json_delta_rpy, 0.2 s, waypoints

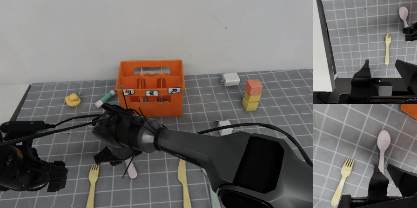R 316 136 19, 23 7 -97, 40 -91 3, 31. L 203 281 124, 19 0 -98, -3 -100 0, 69. Camera 11 31 568, 67 3 -74, -1 -100 -4

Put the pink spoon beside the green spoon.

{"right": {"position": {"x": 3.8, "y": 0.7, "z": -13.6}, "rotation": {"roll": 0.6, "pitch": -0.2, "yaw": -1.1}}, "left": {"position": {"x": 0.0, "y": -0.1, "z": 0.0}, "grip": 0.71}}
